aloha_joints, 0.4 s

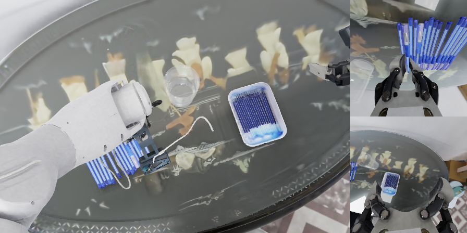R joints -93 -78 117 -118 -59 -32 71, 458 -343 273, 79 22 -57, 28 -96 2, 126. L joints 20 -84 36 -54 118 -39 25, 432 105 33, 0 0 -100, -26 97 0, 7. Camera 171 56 1029, 28 -6 -96, -22 -98 0
[0.346, -1.468, 0.627, -0.941, 2.053, -0.689, 0.439, 0.06, -1.628, -1.355, 2.040, -2.067, -1.034, -0.554, 1.247, 1.00]

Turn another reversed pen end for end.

[0.425, -1.400, 0.414, -0.980, 1.771, -0.893, 0.094, 0.00, -1.628, -1.355, 2.040, -2.067, -1.034, -0.554, 1.247, 1.00]
